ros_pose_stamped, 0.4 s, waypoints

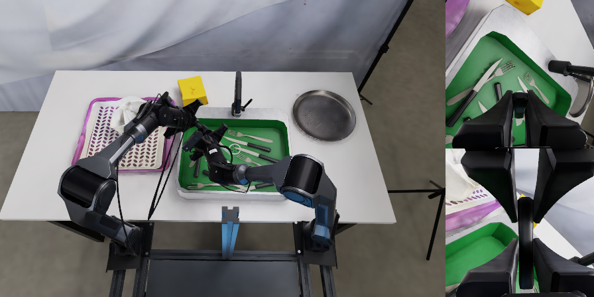R 335 63 163, 89 28 -35, 44 -71 56, 16. L 354 96 189, 43 -36 -83, 44 -71 55, 17. Camera -170 3 974, 47 -1 -88, -2 -100 0
right_pose: {position: {x: 0.3352, y: 0.0635, z: 0.1626}, orientation: {x: 0.731, y: 0.372, z: 0.565, w: 0.093}}
right_gripper: {position: 0.0158}
left_pose: {position: {x: 0.3543, y: 0.0961, z: 0.1894}, orientation: {x: 0.912, y: 0.285, z: 0.159, w: 0.249}}
left_gripper: {position: 0.0165}

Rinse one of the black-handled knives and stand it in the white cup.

right_pose: {position: {x: 0.3346, y: 0.0644, z: 0.1617}, orientation: {x: 0.731, y: 0.375, z: 0.563, w: 0.091}}
right_gripper: {position: 0.0319}
left_pose: {position: {x: 0.3537, y: 0.0967, z: 0.1918}, orientation: {x: 0.913, y: 0.282, z: 0.160, w: 0.248}}
left_gripper: {position: 0.0000}
